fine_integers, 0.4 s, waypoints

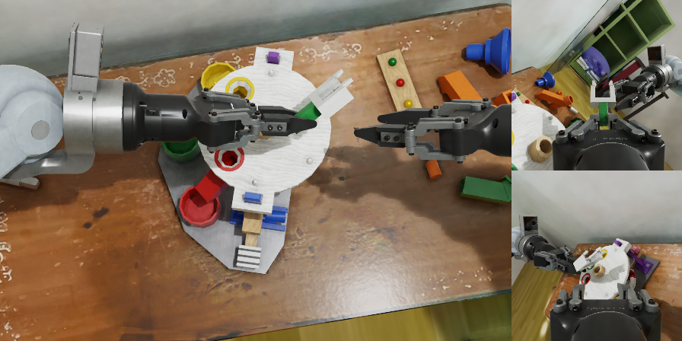R 503 -120 236, 21 80 -56, 49 -58 -65, 52. L 508 -46 236, 4 -98 -21, -61 -19 77, 14. Camera 308 -7 864, 23 2 -97, 0 -100 -2
50267,-12036,23622,-21625,-4502,-5253,5186,50817,-4589,23629,17226,-5651,5053,1363

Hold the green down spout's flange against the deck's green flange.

49767,-17560,21864,-23651,-9336,-3996,5154,50898,-4621,23514,17252,-5622,5057,0
